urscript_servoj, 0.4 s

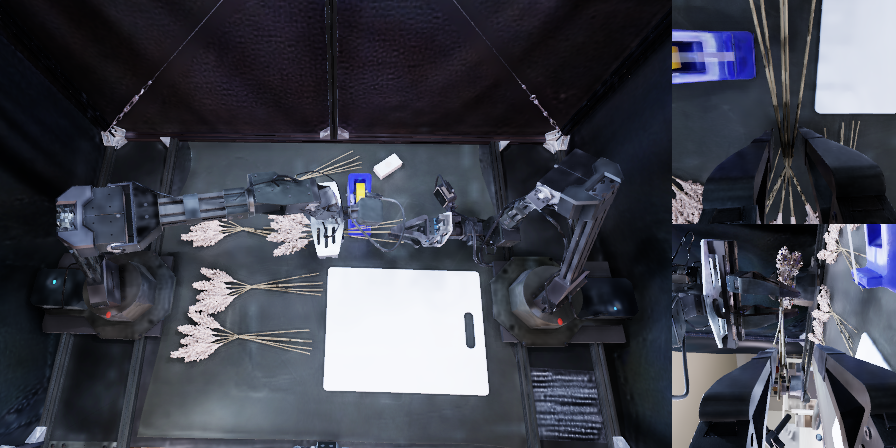R joints -50 21 66 -49 -91 87, 129 -136 119, -1 100 3, 8 3 -100, 28. L joints 16 21 -6 -3 62 13, 121 -7 121, 2 -24 -97, -100 -4 -1, 16. Camera -168 -18 971, 34 1 -94, 2 -100 0
servoj([-0.8683, 0.3715, 1.1552, -0.8623, -1.5877, 1.5270]) # right
rq_move(127) # right
servoj([0.2781, 0.3583, -0.1106, -0.0508, 1.0776, 0.2305]) # left
rq_move(182) # left

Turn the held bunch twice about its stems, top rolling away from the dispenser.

servoj([-0.8624, 0.3706, 1.1464, -0.8691, -1.5965, 1.5087]) # right
rq_move(255) # right
servoj([0.2790, 0.3603, -0.1077, -0.0488, 1.0788, 0.2305]) # left
rq_move(255) # left
